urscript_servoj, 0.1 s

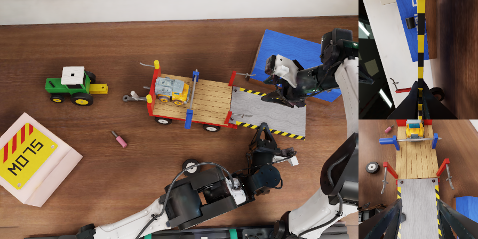R joints -13 106 92 -75 -43 -88, 368 -219 195, 17 67 -73, 97 -26 -1, 49. L joints -73 151 84 68 -60 100, 312 -238 64, 98 -21 -1, 2 16 -99, 4. Camera 23 28 898, 36 -2 -93, -4 -100 0
servoj([-0.2267, 1.8513, 1.6116, -1.3082, -0.7507, -1.5374]) # right
rq_move(130) # right
servoj([-1.2687, 2.6425, 1.4652, 1.1822, -1.0432, 1.7421]) # left
rq_move(244) # left

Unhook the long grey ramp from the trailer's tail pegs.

rq_move(128) # right
servoj([-1.2695, 2.5581, 1.4548, 1.1105, -1.0534, 1.6563]) # left
rq_move(255) # left
